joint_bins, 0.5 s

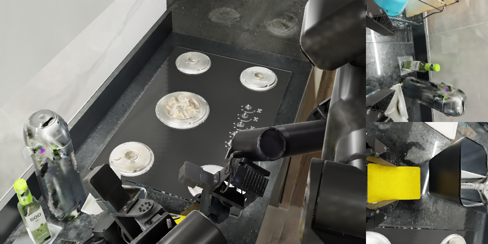R joints 2 -14 40 -117 -51 56 -55, 327 11 20, 53 14 -84, 25 -97 -1, 69. L joints -1 20 8 -143 46 81 21, 479 212 238, 80 -16 -58, -19 -98 0, 103. Camera 101 632 1019, 25 -68 -69, -94 -34 0

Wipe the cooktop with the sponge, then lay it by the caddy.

125 124 131 128 124 126 127 214 128 128 128 128 128 128 128 255
